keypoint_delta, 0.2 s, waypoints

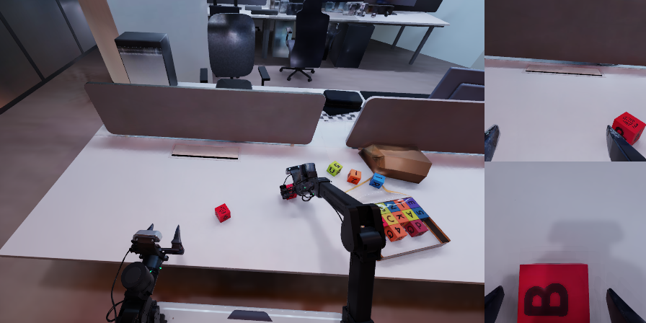R 252 812 593, -18 83 53, 95 1 30, 88. L -244 685 333, 7 4 100, 100 -7 -6, 88. Camera 858, 2 73 69, 100 -3 0

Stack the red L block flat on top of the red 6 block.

R500511500496501498504500502 L500500500
